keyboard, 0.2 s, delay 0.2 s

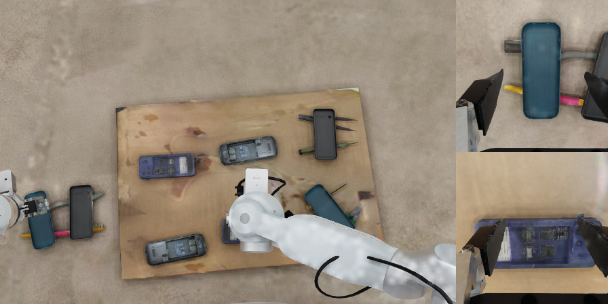R 54 1338 186, 1 99 14, 100 -1 -1, 66. L -440 1307 198, -5 98 17, 96 0 26, 75. Camera 1391, 0 97 25, 100 0 0

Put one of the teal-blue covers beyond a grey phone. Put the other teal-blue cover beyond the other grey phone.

R> d23 r14 w4 i1 q4 z10
